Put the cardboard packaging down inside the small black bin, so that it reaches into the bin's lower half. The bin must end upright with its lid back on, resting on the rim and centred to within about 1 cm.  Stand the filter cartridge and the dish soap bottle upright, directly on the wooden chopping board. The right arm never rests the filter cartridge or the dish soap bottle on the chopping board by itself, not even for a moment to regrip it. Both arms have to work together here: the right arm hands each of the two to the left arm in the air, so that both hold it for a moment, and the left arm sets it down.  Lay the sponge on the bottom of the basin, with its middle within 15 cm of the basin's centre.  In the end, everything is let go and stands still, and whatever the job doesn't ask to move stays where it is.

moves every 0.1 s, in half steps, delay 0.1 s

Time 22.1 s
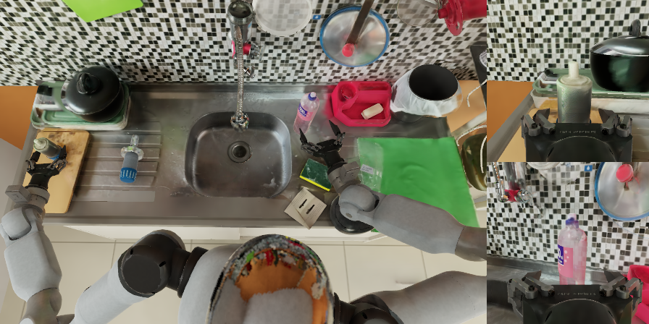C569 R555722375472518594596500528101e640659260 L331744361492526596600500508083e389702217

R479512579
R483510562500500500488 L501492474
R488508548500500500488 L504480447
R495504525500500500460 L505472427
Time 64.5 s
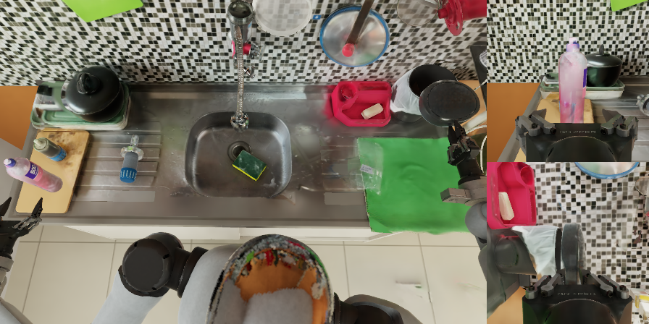C569 R655703366504511599502401511022e643657210 L334724310501526597600500499093e409689190

R490510598496520498490
R489506590498516498490
R492504580498514498490
R498506553498510498490
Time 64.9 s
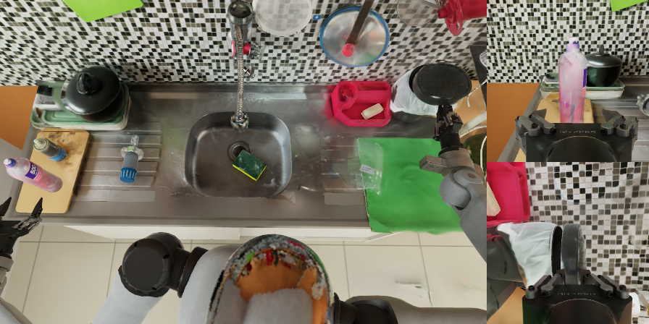C569 R654705384518514597503401514022e644648232 L334724310501526597600500499093e409689190

R496506535500504498490
R504516518
R501524512500504500490
R503526506
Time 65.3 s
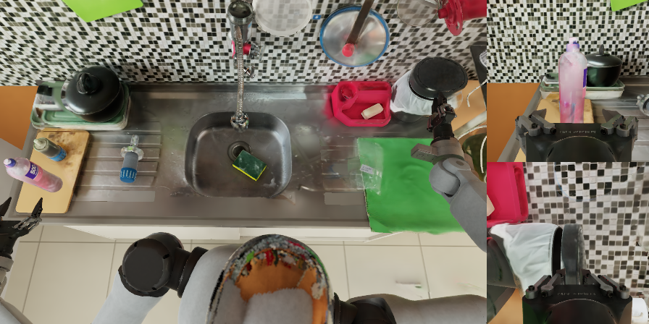C569 R654708389521514597503401514022e644647240 L334724310501526597600500499093e409689190

R498526504
R504514502
R502504500
hold
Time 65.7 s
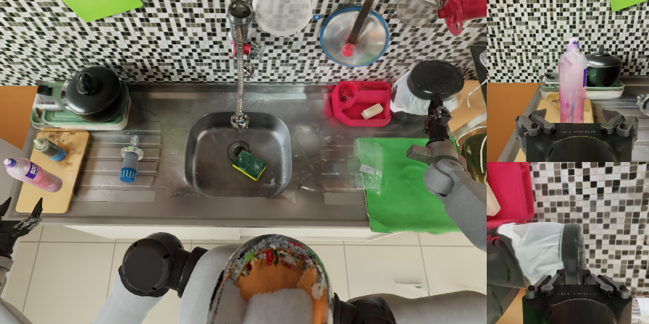C569 R654711390522514597503401514022e643648243 L334724310501526597600500499093e409689190

hold
R502500500502500500524
R502500500502500500524
R502502500500500500520
R502498500500500500506
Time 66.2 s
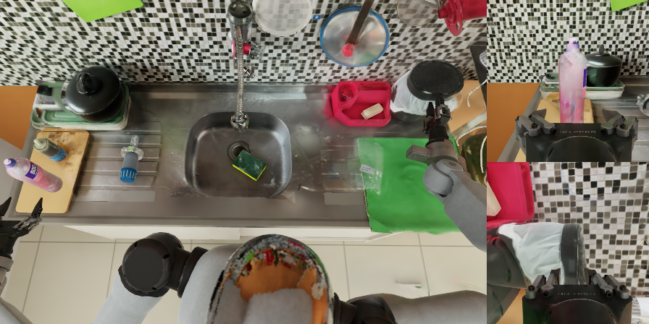C569 R654711390522514597503401513044e644648242 L334724310501526597600500499093e409689190

hold
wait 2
R494496470
R489492441
R482494418
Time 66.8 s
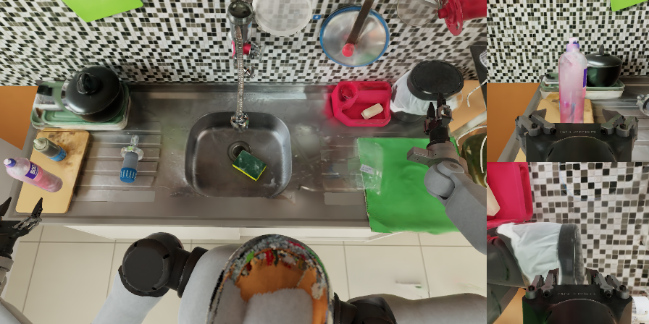C569 R653710384522513597503401513044e644649236 L334724310501526597600500499093e409689190

R477492410
R478492416
R481492424
R487496457
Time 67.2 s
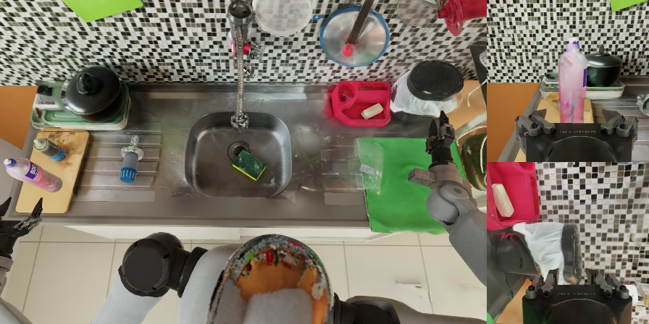C569 R649708367521514597502401513044e645652219 L334724310501526597600500499093e409689190

R494498487
hold
hold
hold
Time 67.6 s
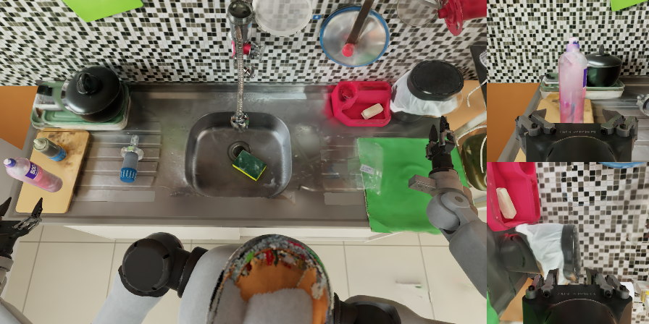C569 R649707366521513597503401513044e644654214 L334724310501526597600500499093e409689190

hold
hold
hold
hold
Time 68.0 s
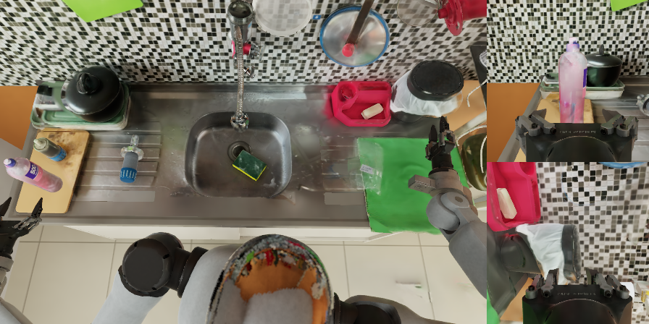C569 R649707366521514597503401513044e644654214 L334724310501526597600500499093e409689190

hold
hold
hold
hold
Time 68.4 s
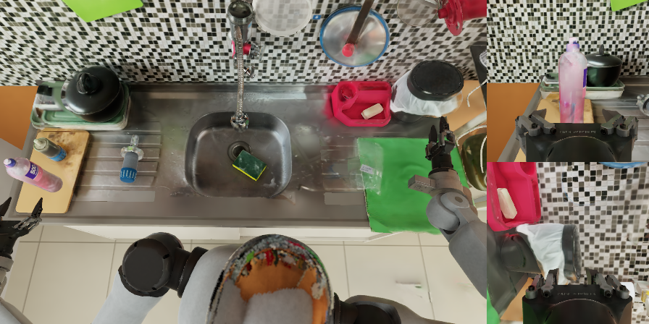C569 R649708366521514597503401513044e644654214 L334724310501526597600500499093e409689190

hold
hold
hold
hold
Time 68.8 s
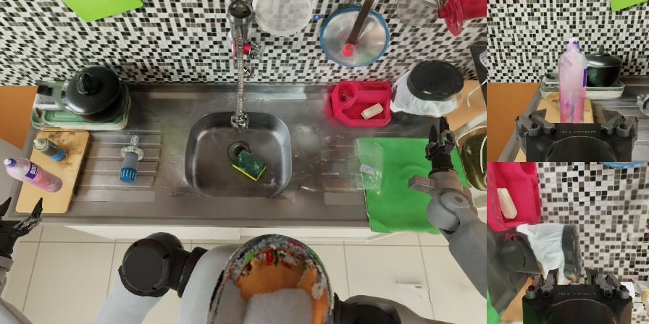C569 R649708366521514597503401513044e644654214 L334724310501526597600500499093e409689190

done
